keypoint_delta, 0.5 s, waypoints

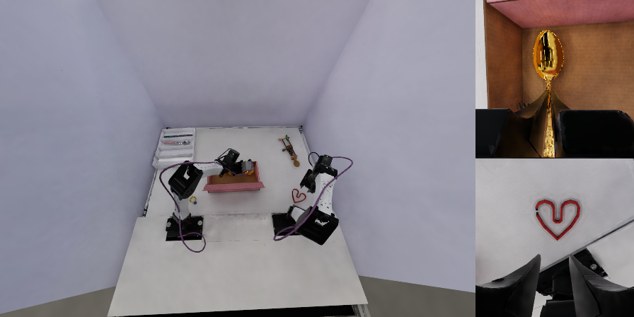R 396 824 332, 15 96 22, 81 1 -58, 36. L 40 912 483, 69 69 21, 7 22 -97, 5. Camera 957, 1 84 54, 100 -1 0

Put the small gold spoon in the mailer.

R500500500496500503504500498 L501509502499497511499499502
